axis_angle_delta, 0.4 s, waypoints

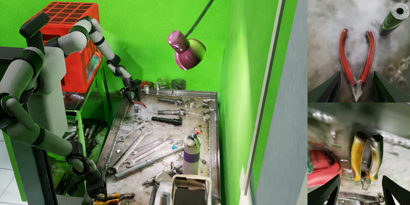R 293 -262 51, 33 11 -94, -31 95 0, 58. L 269 463 17, 43 -43 -80, -71 -71 0, 46. Camera 628 -1183 1077, -13 83 -54, 99 15 0

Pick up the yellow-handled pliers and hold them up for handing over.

right position: -0.2 0.7 -3.3; rotation: 0.08 -0.03 1.00 0.5; gripper: 6.3
left position: 0.0 -0.1 1.3; rotation: -0.91 0.01 -0.42 0.1; gripper: 5.0
